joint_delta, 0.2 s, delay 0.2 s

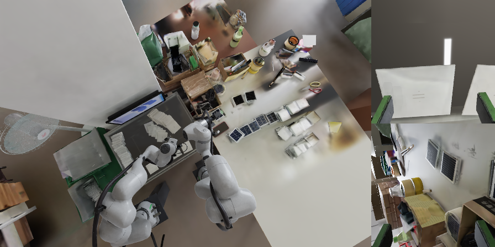R joints -7 -16 -9 -151 -84 120 -139, 394 -600 281, 6 -89 -45, -3 45 -89, 91. L joints -15 34 -38 -121 20 146 -68, 318 -172 33, -13 -9 -99, 8 -99 8, 91. Camera 319 -275 1364, 13 -7 -99, -49 -87 0

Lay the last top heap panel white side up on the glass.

L608317393445361391595500
